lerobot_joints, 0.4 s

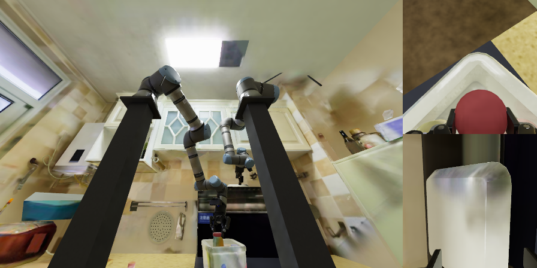R joints -79 -171 -107 57 82 96, 656 -354 524, 76 0 -65, -65 0 -76, 87. L joints -122 -201 -34 -60 91 181, 440 -120 185, -35 23 -91, 55 83 0, 54. Camera -459 -25 305, 83 1 55, 0 -100 0
{"right_j1.pos": -79.1, "right_j2.pos": -170.8, "right_j3.pos": -106.7, "right_j4.pos": 56.8, "right_j5.pos": 81.8, "right_j6.pos": 96.5, "right_grip.pos": 99, "left_j1.pos": -121.7, "left_j2.pos": -200.9, "left_j3.pos": -34.0, "left_j4.pos": -59.9, "left_j5.pos": 90.7, "left_j6.pos": 181.4, "left_grip.pos": 61}

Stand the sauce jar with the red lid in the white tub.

{"right_j1.pos": -79.1, "right_j2.pos": -170.8, "right_j3.pos": -106.7, "right_j4.pos": 56.8, "right_j5.pos": 81.8, "right_j6.pos": 96.5, "right_grip.pos": 100, "left_j1.pos": -121.6, "left_j2.pos": -205.5, "left_j3.pos": -28.5, "left_j4.pos": -60.8, "left_j5.pos": 90.7, "left_j6.pos": 181.5, "left_grip.pos": 15}
